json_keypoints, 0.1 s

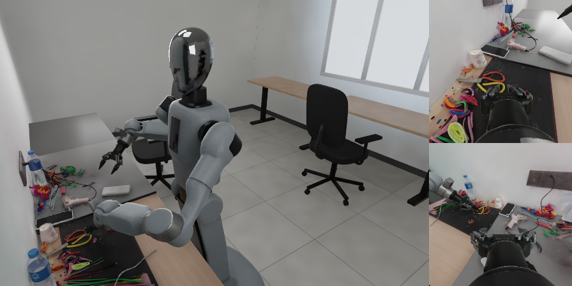R 297 -458 150, 74 32 -60, 38 -92 -3, 102. L 460 -191 19, 23 -67 -71, -95 -32 0, 27. Camera 549 940 927, -52 -74 -42, -82 57 0
{"right": {"points": [208.3, -496.8, 221.5, 273.4, -401.7, 152.1, 319.7, -514.3, 148.1]}, "left": {"points": [432.4, -110.0, 104.1, 437.5, -198.1, 19.5, 481.7, -183.1, 19.4]}}

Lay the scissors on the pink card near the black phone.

{"left": {"points": [432.7, -110.8, 102.3, 438.4, -198.6, 17.6, 481.7, -183.9, 17.6]}}
